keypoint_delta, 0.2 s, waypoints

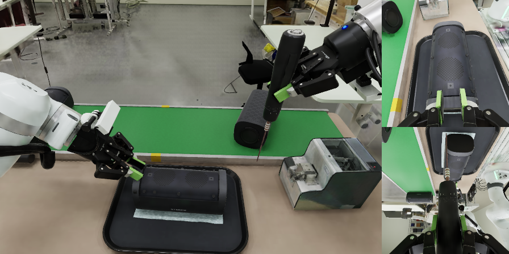R 177 250 444, -77 64 0, 1 1 -100, 37. L -126 461 419, 78 63 -6, -8 0 -100, 30. Camera 576, 1 62 79, 100 -1 0

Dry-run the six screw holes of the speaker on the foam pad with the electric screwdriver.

R465496501500500463499499536 L499506498497502495498502504
